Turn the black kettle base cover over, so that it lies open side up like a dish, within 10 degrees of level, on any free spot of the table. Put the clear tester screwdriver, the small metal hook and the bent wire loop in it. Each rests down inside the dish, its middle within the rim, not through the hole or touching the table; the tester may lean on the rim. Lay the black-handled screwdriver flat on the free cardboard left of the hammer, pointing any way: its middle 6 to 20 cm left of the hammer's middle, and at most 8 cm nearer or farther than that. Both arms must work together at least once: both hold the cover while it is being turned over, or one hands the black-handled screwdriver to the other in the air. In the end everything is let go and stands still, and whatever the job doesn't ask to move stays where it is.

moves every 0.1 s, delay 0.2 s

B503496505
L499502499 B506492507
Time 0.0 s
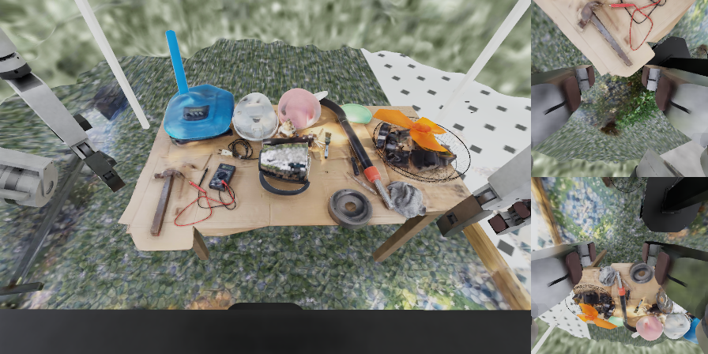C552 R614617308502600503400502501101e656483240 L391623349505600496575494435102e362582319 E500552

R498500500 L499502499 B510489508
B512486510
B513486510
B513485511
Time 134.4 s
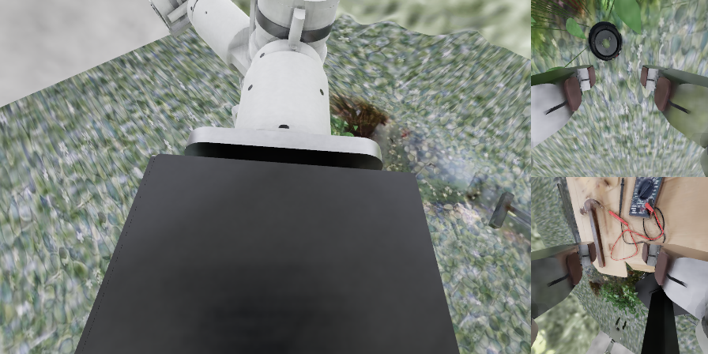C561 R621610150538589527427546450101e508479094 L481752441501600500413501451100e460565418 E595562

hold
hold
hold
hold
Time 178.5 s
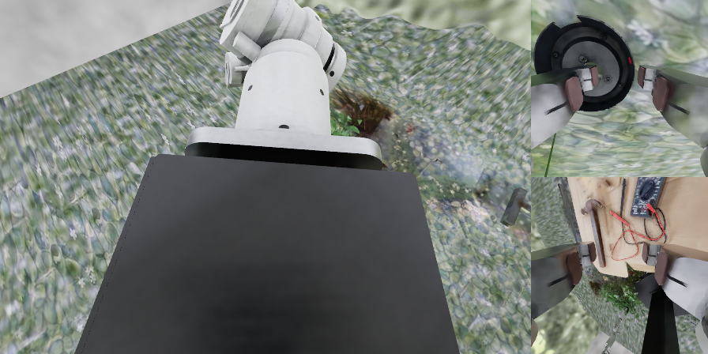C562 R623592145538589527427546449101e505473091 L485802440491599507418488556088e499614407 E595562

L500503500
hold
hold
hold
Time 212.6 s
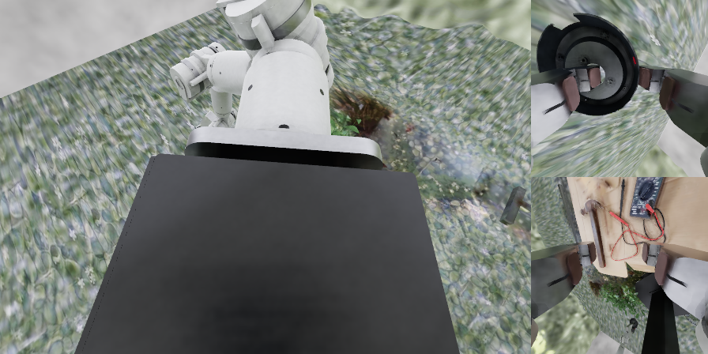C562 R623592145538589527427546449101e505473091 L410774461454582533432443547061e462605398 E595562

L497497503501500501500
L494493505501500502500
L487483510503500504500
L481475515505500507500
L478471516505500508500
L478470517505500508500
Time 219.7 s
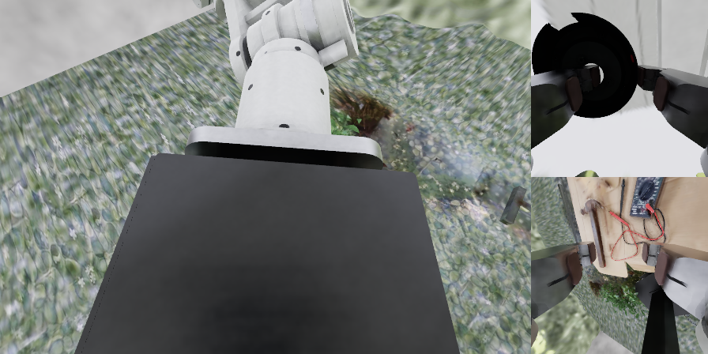C562 R623593145538589527427546449101e505473091 L460478476493400503582493443074e485529420 E595562

hold
hold
hold
hold
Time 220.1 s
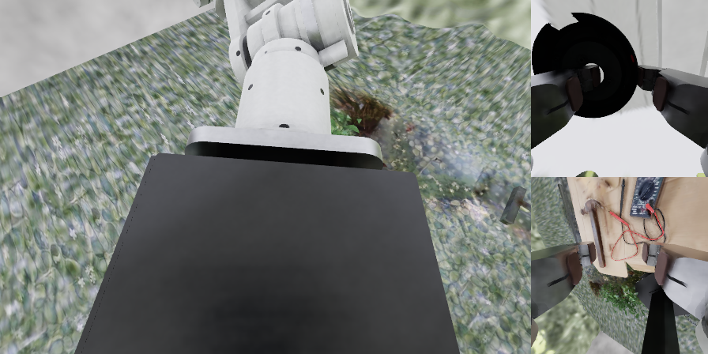C562 R623593145538589527427546449101e505473091 L460477476493400503582493443074e485529420 E595562

hold
L500499500500500500509
L500498500500500500509
L500498500
L500498500
L499498500500500500509
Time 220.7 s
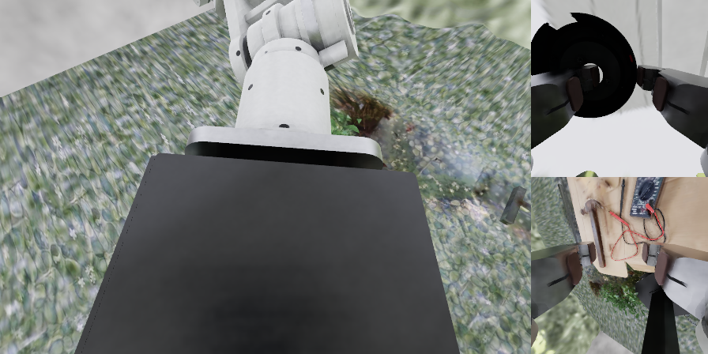C562 R623593145538589527427546449101e505473091 L460476476493400503582493443078e485528419 E595562

L499498500500500500510
L500498500
L500498500
L500498500
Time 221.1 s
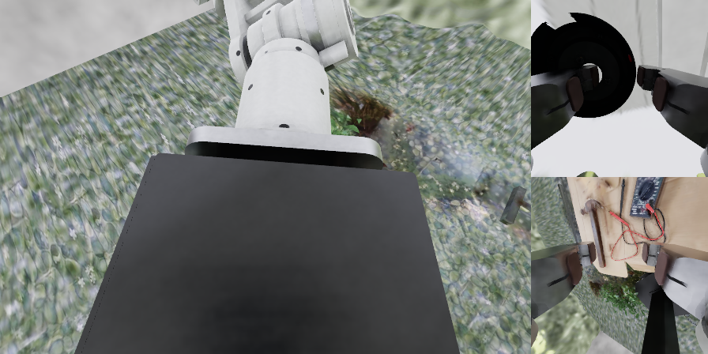C562 R623593145538589527427546449101e505473091 L459475476494400503582493443084e485528419 E595562

L500499500500500500505
L500500500500500500505
hold
hold
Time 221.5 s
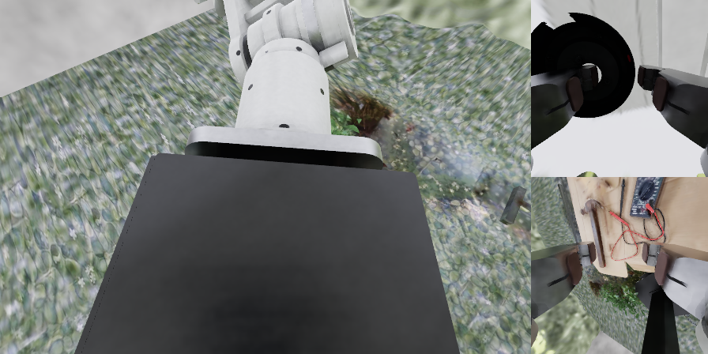C562 R623593145538589527427546449101e505473091 L459475476494400503582493443087e485527419 E595562

hold
L500500500500500500505
hold
hold
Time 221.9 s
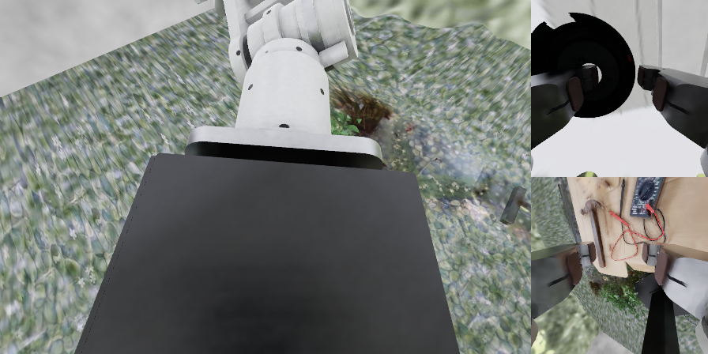C562 R623593145538589527427546449101e505473091 L459475476493400503582493443088e485527419 E595562

hold
L500500500500500500505
hold
hold
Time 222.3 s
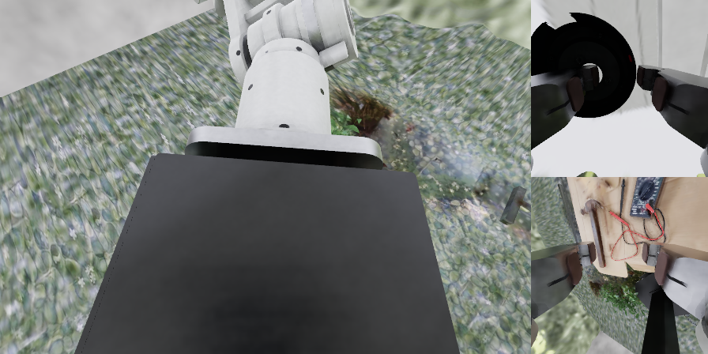C562 R623593145538589527427546449101e505473091 L459475476493400503582493443087e485527419 E595562

hold
hold
L501501500500500500506
hold
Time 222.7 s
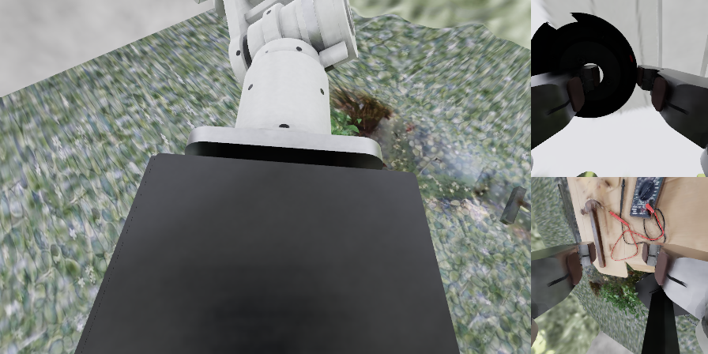C562 R623593145538589527427546449101e505473091 L459475476493400503582493443087e485527419 E595562

hold
hold
L500501500500500500505
hold
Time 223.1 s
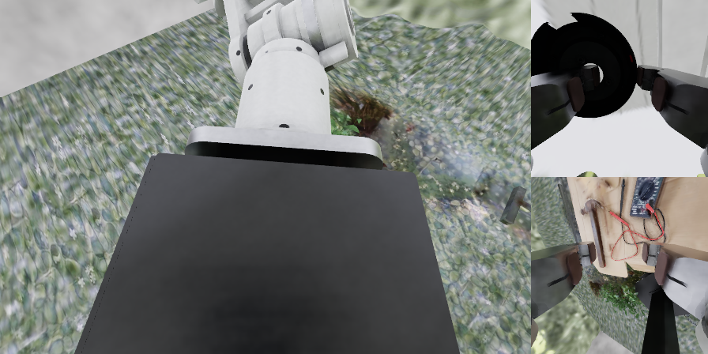C562 R623593145538589527427546449101e505473091 L459475476493400503582493443085e485527419 E595562

hold
hold
hold
L500500500500500500506
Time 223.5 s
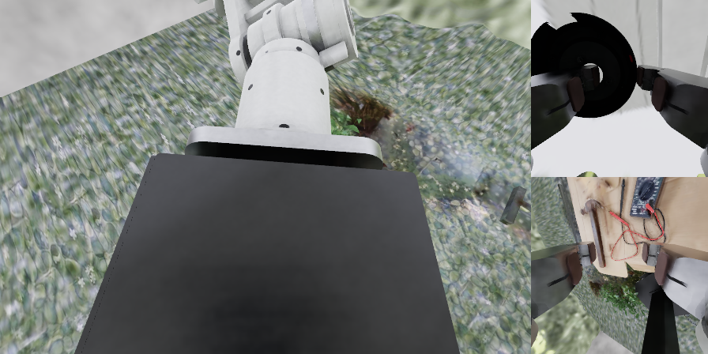C562 R623593145538589527427546449101e505473091 L459475476493400503582493443083e485527419 E595562

hold
hold
hold
L500501500500500500505
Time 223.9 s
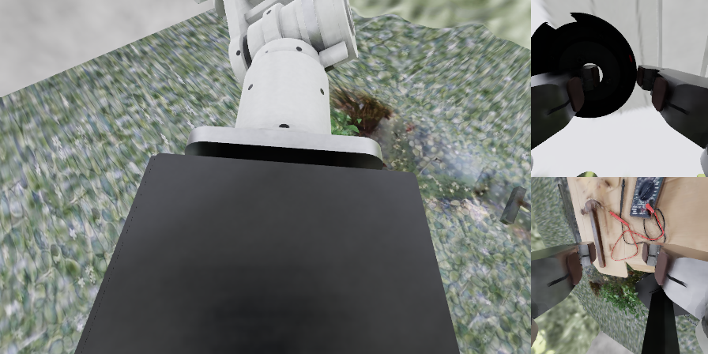C562 R623593145538589527427546449101e505473091 L459474476493400503582493443084e485527419 E595562

hold
hold
hold
hold
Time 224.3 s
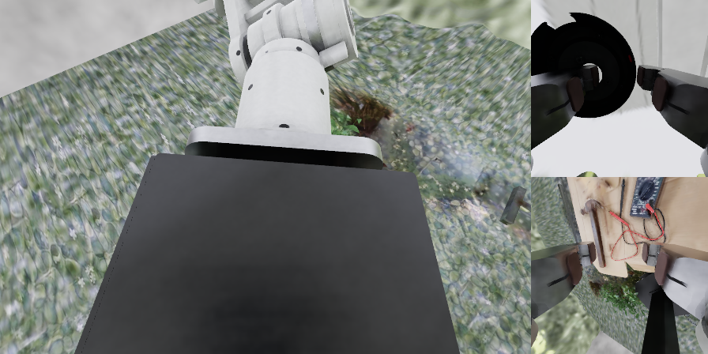C562 R623593145538589527427546449101e505473091 L459474476493400503582493443083e485527419 E595562

L500500500500500500505
hold
hold
hold
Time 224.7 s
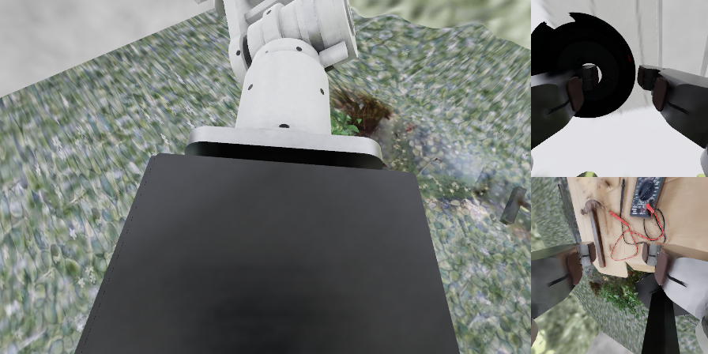C562 R623593145538589527427546449101e505473091 L459474476493400503582493443084e485527419 E595562

L500501500500500500505
L500500500500500500505
hold
hold
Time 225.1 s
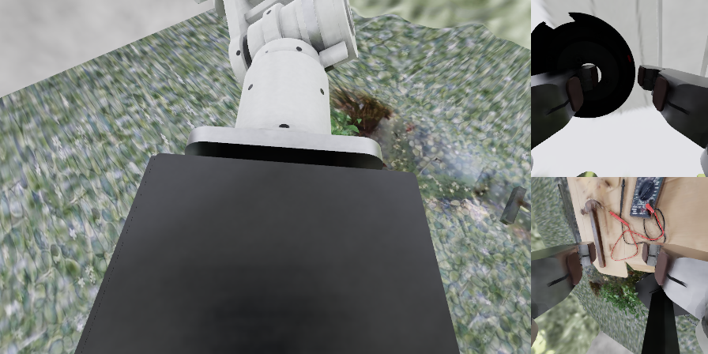C562 R623593145538589527427546449101e505473091 L459474476493400503582493443086e485527419 E595562

hold
L500501500500500500505
hold
hold
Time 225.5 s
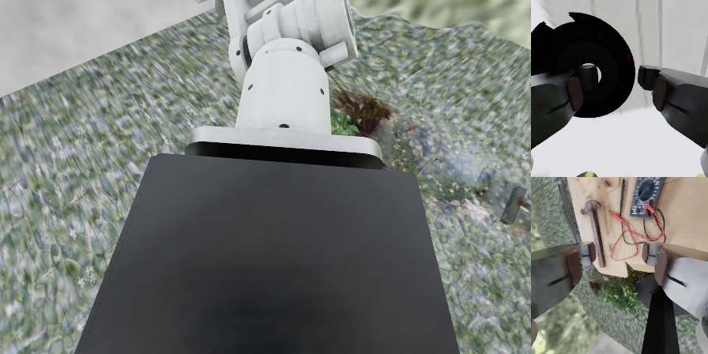C562 R623593145538589527427546449101e505473091 L459474476493400503582493443088e485527419 E595562

hold
L500500500500500500505
hold
hold
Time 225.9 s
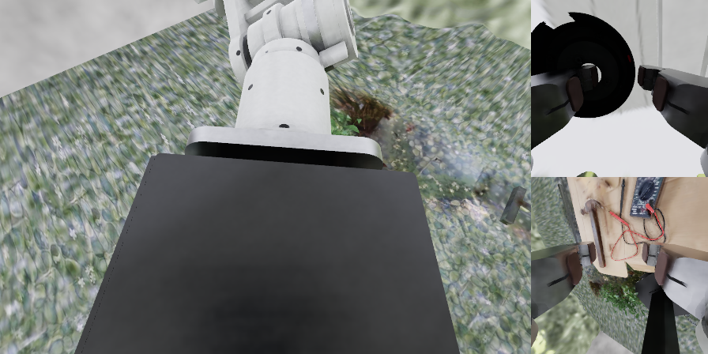C562 R623593145538589527427546449101e505473091 L459474476493400503582493443088e485527419 E595562

hold
L500501500500500500506
hold
hold
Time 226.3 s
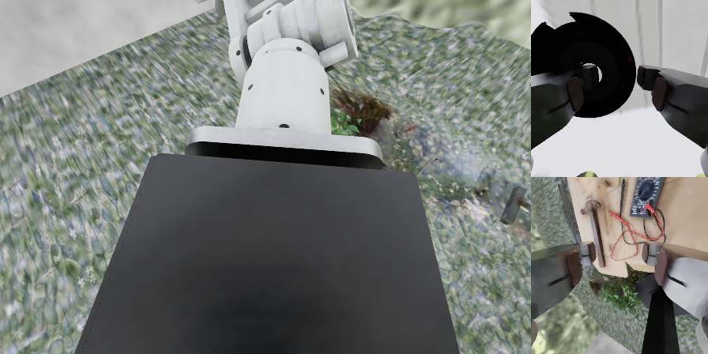C562 R623593145538589527427546449101e505473091 L459474476493400503582493443088e485527419 E595562

hold
hold
L500500500500500500505
L500499500500500500491
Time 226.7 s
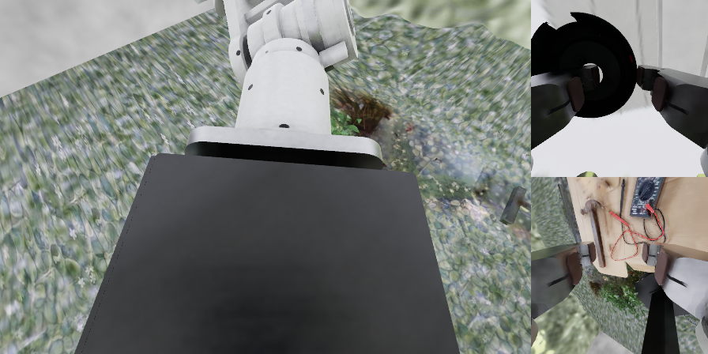C562 R623593145538589527427546449101e505473091 L459474476493400503582493443085e485527419 E595562

L500498500500500500488
L500498500500500500496
L500498500
L500498500
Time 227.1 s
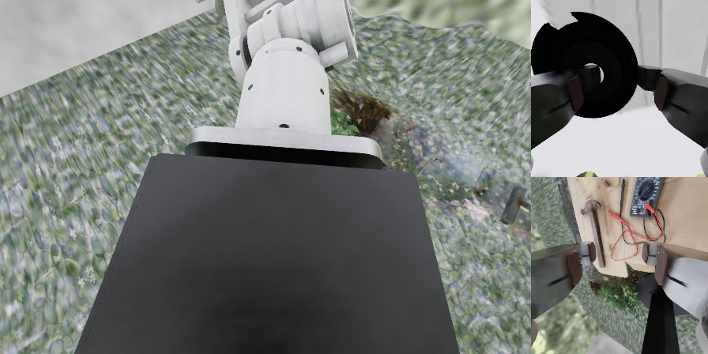C562 R623593145538589527427546449101e505473091 L460474476493400503582493443070e485526419 E595562

L500498500500500500496
L499498500
L499498500500500500508
L500499500
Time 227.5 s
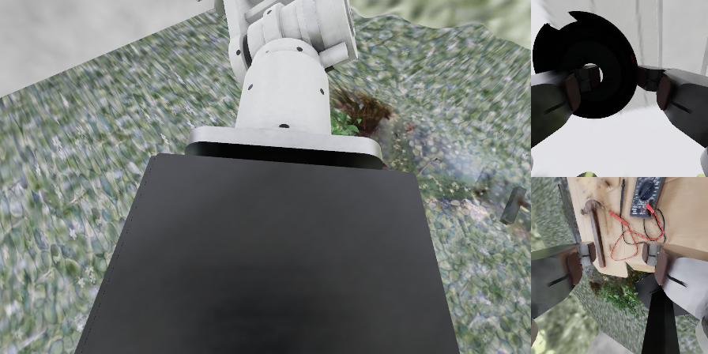C562 R623593145538589527427546449101e505473091 L459473476493400503582493443061e485526418 E595562

L500499499
L500499500500500500506
hold
hold
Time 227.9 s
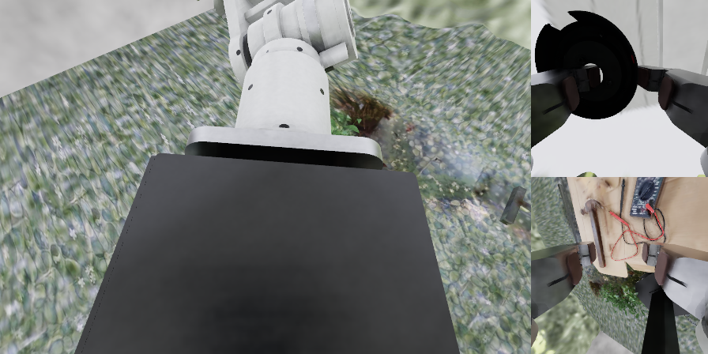C562 R623593145538589527427546449101e505473091 L459472476493400503582493443063e485525418 E595562

L500501500500500500506
hold
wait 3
E024440
E024440
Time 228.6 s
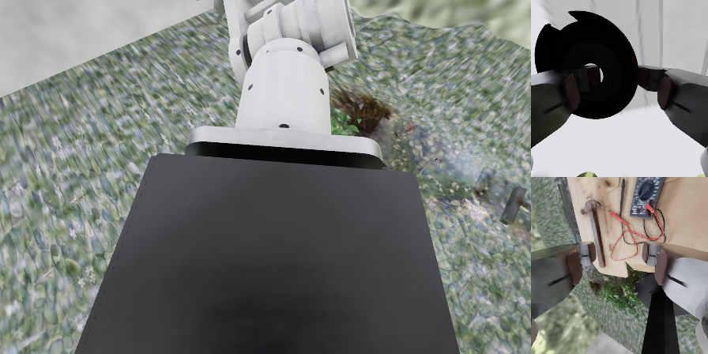C562 R623593145538589527427546449101e505473091 L459472476493400503582493443062e485525418 E586559

E071479
E141498
E213499
E284500
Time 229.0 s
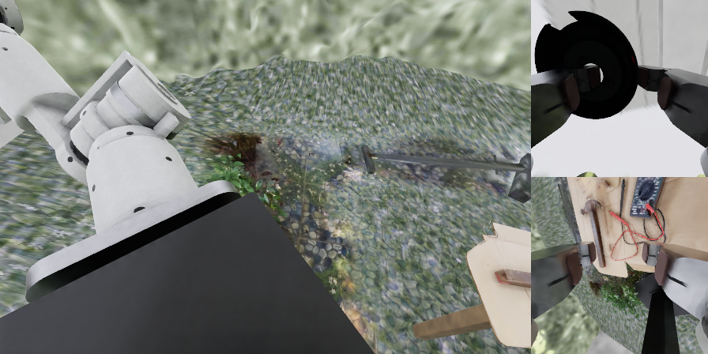C550 R652595235514589544472546416101e590475121 L323475402493400499600493503062e378527371 E551550

E356500
E427500
E482500
hold
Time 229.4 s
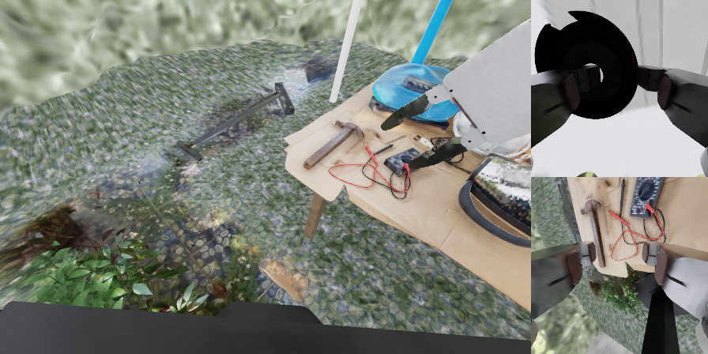C549 R585597360472589537552546428101e641477243 L258477189497400493556493583062e315530217 E503550

B505500500
B510500500
B515500500
B518500500
B519500500
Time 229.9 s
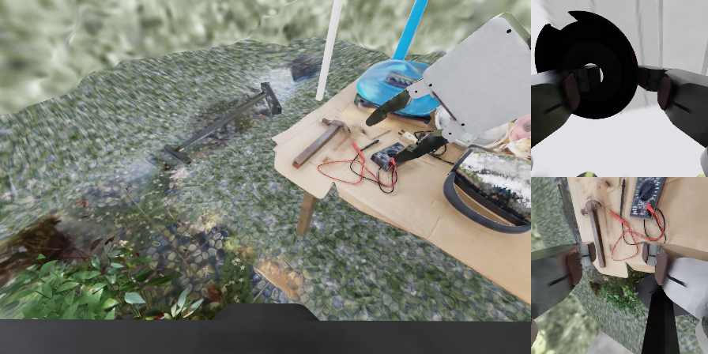C549 R577597365470589535557546432101e641477253 L261477175497400493550493586062e316530206 E500550

B520500500
B520500500
B520500500
B520500500
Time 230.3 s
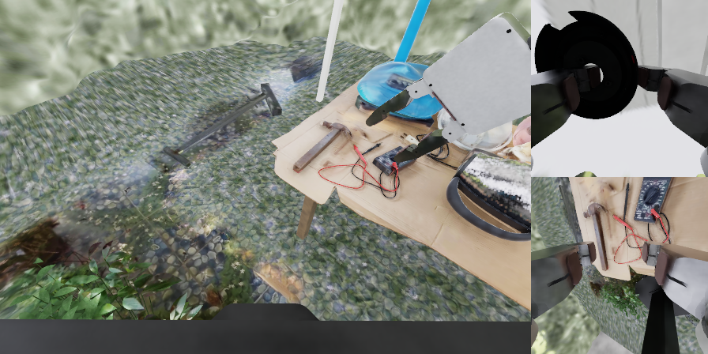C550 R577597370470589536556546431101e640478256 L260477182497400493551493586062e315530212 E500550

B520500500
B520500500
B520500500
B520500500
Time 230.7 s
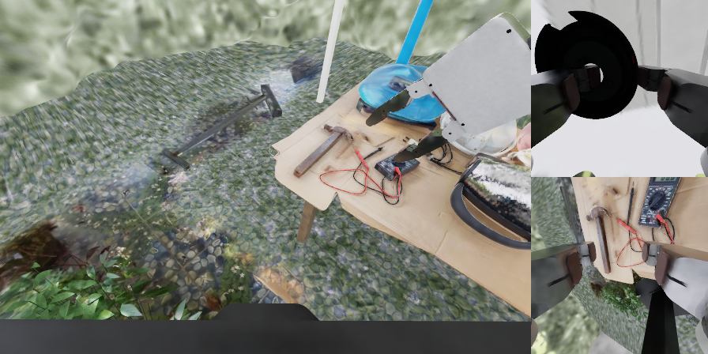C550 R579596364470589535556546432101e642477251 L262476174497400493550493586062e318529205 E500550

B519500500
B519500500
B519500500
B520500500
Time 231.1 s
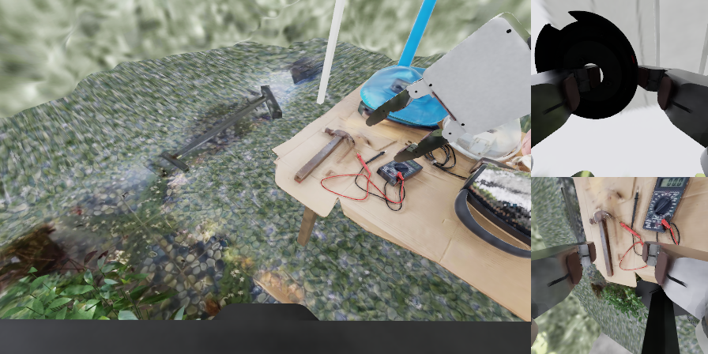C550 R577599368470589535556546432101e640479254 L260479179497400493551493586062e316532209 E500550

B520500500
B520500500
B520500500
B520500500
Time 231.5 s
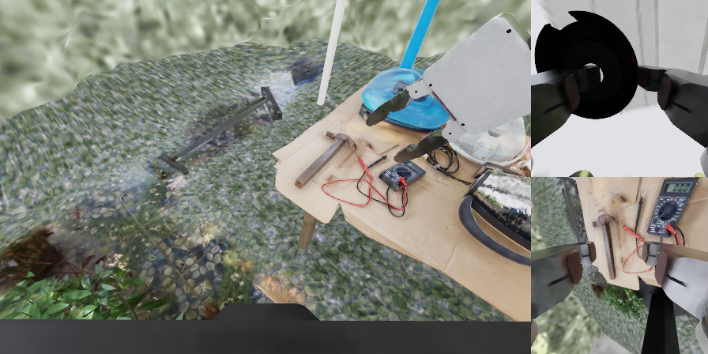C551 R577598366470589535556546432101e641479253 L261478177497400493551493586062e316531207 E500550

B520500500
B515500500
B510500500
B505500500
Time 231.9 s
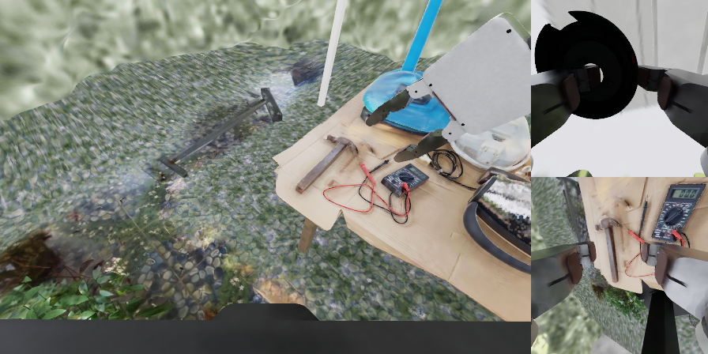C550 R579595363470589535557546432101e643476250 L263475172497400493550493586062e319528202 E500550

hold
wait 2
R495502500
R489503500
R477506500
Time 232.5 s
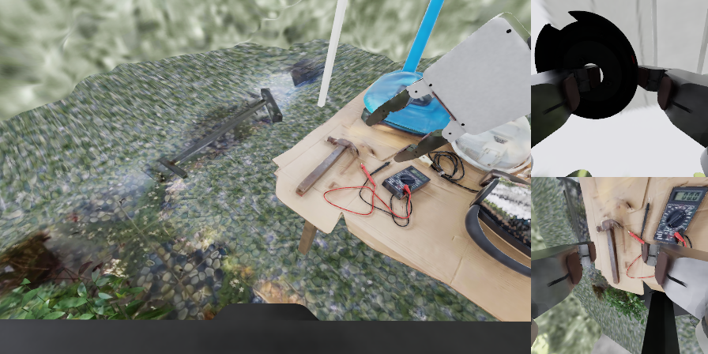C551 R576599360470589536556546432101e638479247 L259479172497400493551493586062e315532202 E500550

R466509500
R459511500501500500500
R454512500
R453513499501500501500
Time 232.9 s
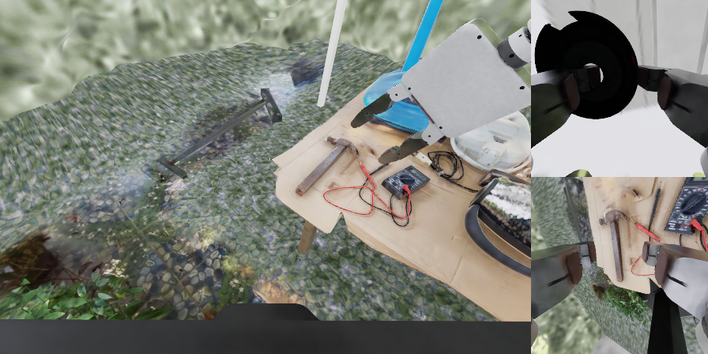C551 R563602361470588537556547432101e631477251 L259479172497400493551493586062e315532202 E500550

R454513500
R454513500
R453513500501500500500
R454513500
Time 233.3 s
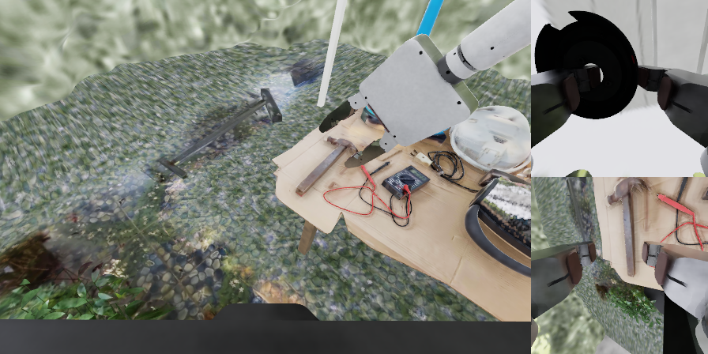C551 R542607361469587538555549432101e618475257 L259479172497400493551493586062e315532202 E500550

R454513500501500500500
R454513499
R454513500501499501500
R457512500
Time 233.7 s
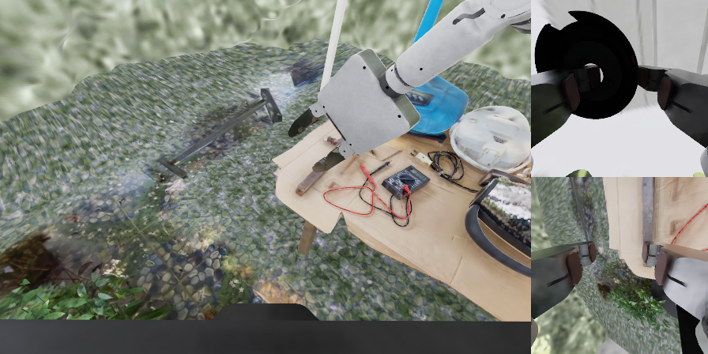C551 R522612362469586539554550432101e603475263 L259479172497400493551493586062e315532202 E500550

R462511499e462504504
R473508500501500500500e471503500
R484506499
R493503499
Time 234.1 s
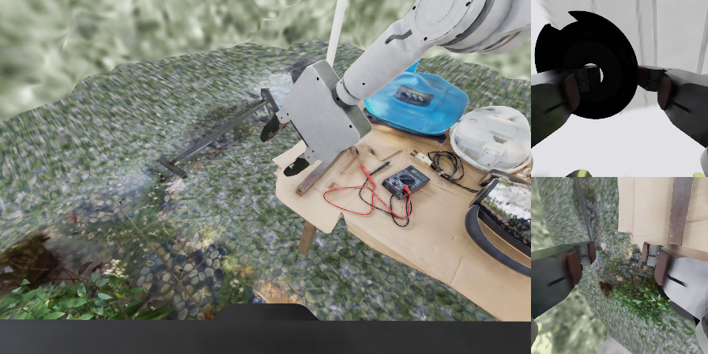C551 R506615362467585540553552433101e591476266 L259479171497400493551493586062e315532202 E500550

hold
hold
hold
hold
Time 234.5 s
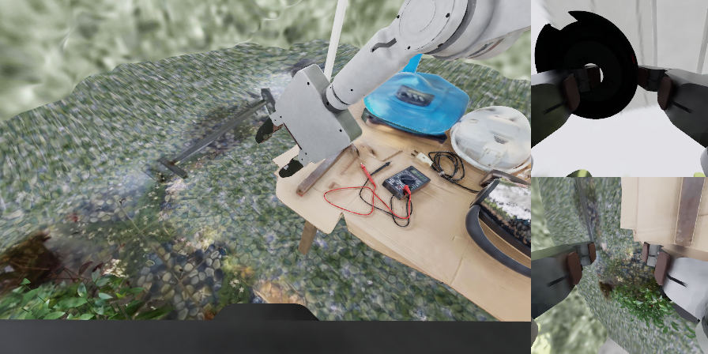C551 R504616362468585541554552434101e587477266 L259479172497400493551493586062e315532202 E500550

R496502499
R492503498
R483506495
R475509493
R472510492
R472510492
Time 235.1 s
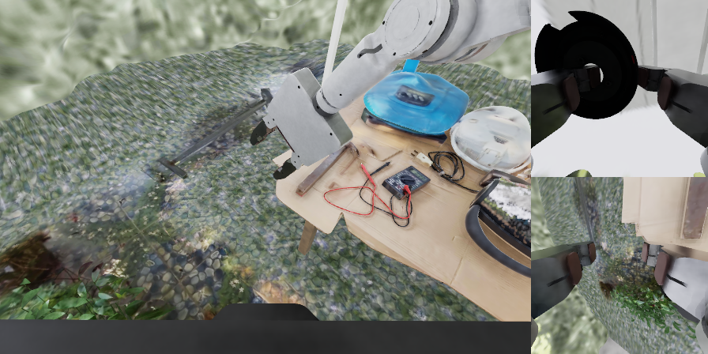C551 R499618361468585541553552433101e583478266 L259479172497400493551493586062e315532202 E500550

R474511492
R476512493
R483514495
R490516496
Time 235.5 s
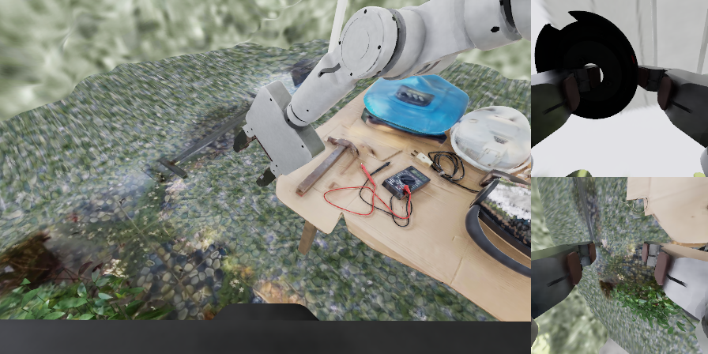C551 R487622358468585541553552433101e573480266 L259479172497400493551493586062e315532202 E500550

R494514497
R496511498
R499506499
R500502499
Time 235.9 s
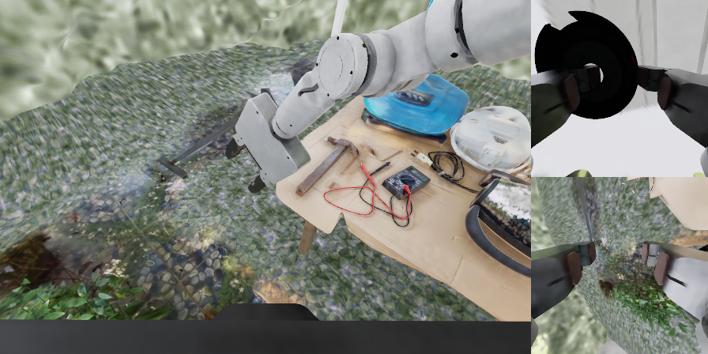C551 R482627357467585541554553434101e568483267 L259479172497400493551493586062e315532202 E500550

hold
hold
R500502500
R500503500
R500502499
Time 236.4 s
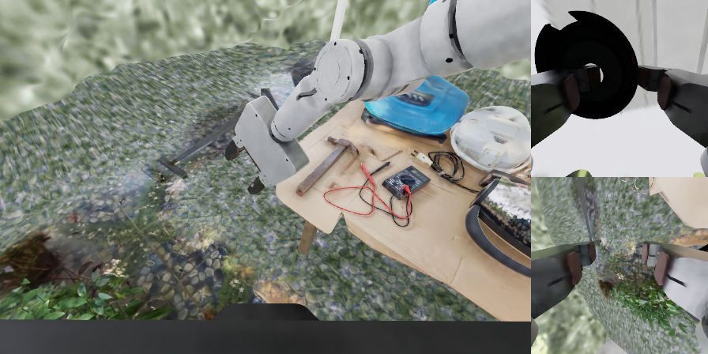C551 R482628356467585541554553434101e568483268 L259479172497400493551493586062e315532202 E500550

R500502500
R500503501
R500502500
R500502500
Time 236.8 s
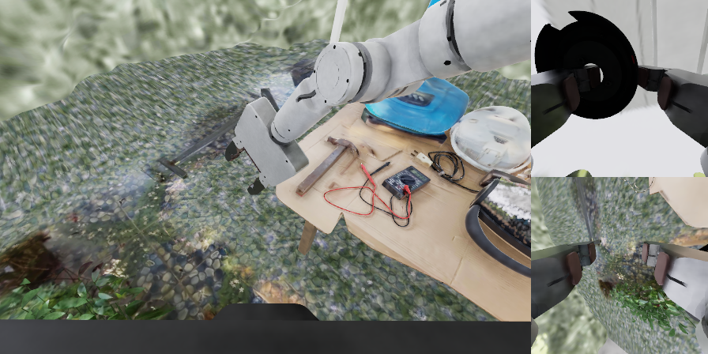C551 R482628356467585541554552434101e567483268 L259479172497400493551493586062e315532202 E500550

R500503501
R500502500
R501502500
R500503501e504502506
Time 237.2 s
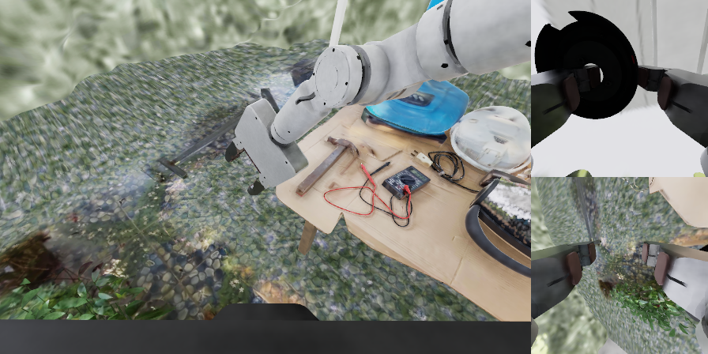C551 R482629356467585541554552434101e567484269 L259479172497400493551493586062e315532202 E500550

R500503500e504502506
R500502500
R500502500
R500503500
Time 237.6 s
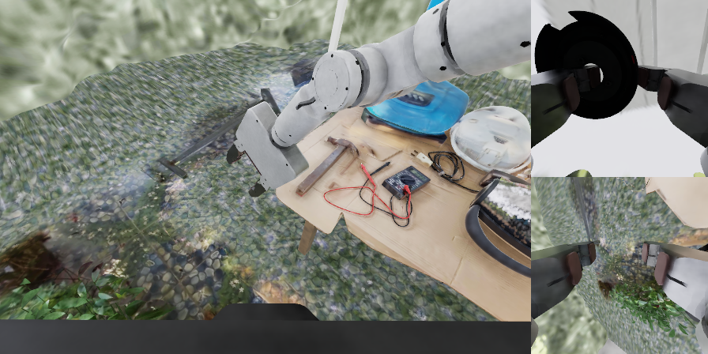C551 R483631356468585541553552433101e568484270 L259479172497400493551493586062e315532202 E500550

R500502500
R500503500
R500502501
R500502500
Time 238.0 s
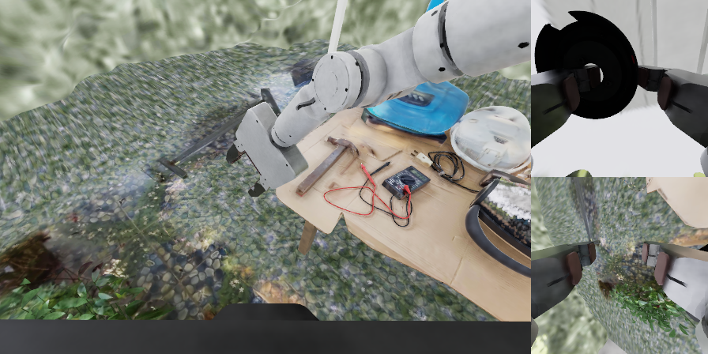C551 R482631357467585541553552433101e568484271 L259479172497400493551493586062e315532202 E500550

R500503500
R501502501
R501501501
R501501502
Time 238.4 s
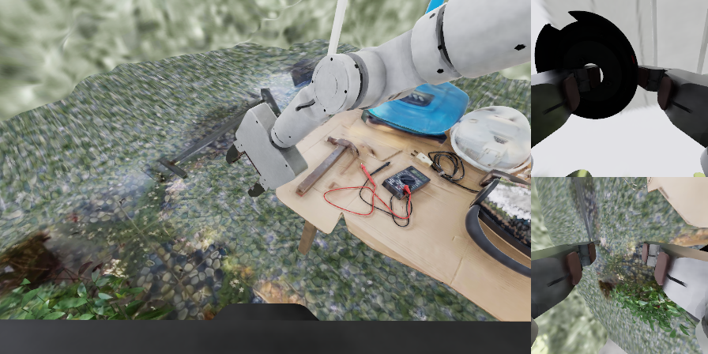C551 R482631357467585541553552433101e568485271 L259479172497400493551493586062e315532202 E500550

R502501502e505501506
R502500502e506501506
R501500502
R501500501
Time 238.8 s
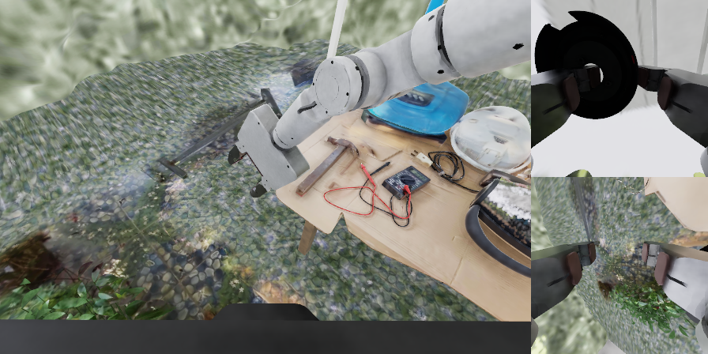C551 R483632357468585541553552434101e569485272 L259479172497400493551493586062e315532202 E500550

R502500502
R502501502
R502501502
R502500502
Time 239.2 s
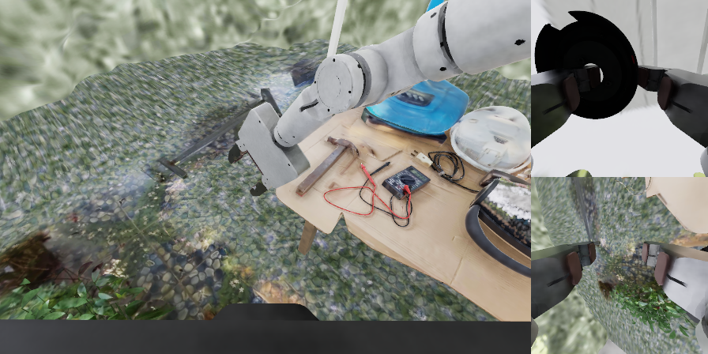C551 R484632358467585541553552433101e570485273 L259479172497400493551493586062e315532202 E500550

R502500502
R501501502
R501501501
R502500502
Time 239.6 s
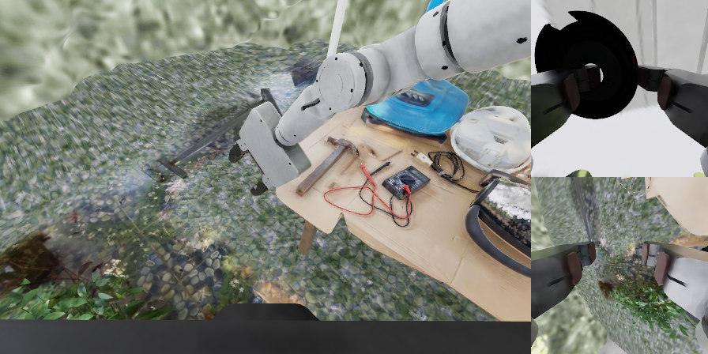C551 R484632358467585541553552433101e571485274 L259479172497400493551493586062e315532202 E500550

R502500502
R502501502
R502501502
R502501502
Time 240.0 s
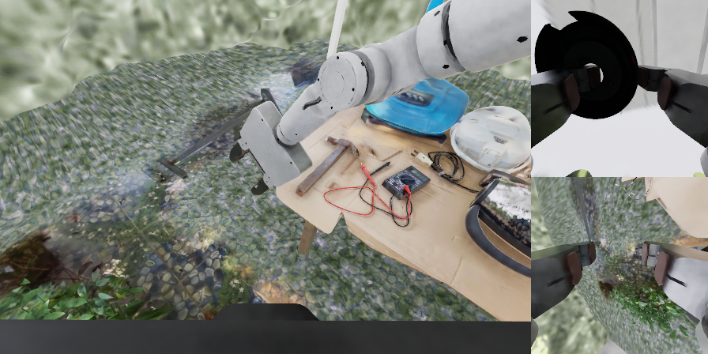C551 R485632359467585541553552433101e571485274 L259479172497400493551493586062e315532202 E500550

R501500502
R501500501
R502500502e506502506
R502501502e507502507
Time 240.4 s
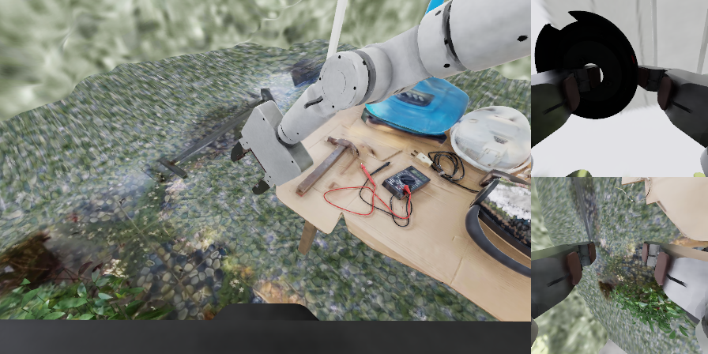C551 R485632359467585541553552433101e572485275 L259479172497400493551493586062e315532202 E500550

R502501502
R501501501
R502500502
R502500502
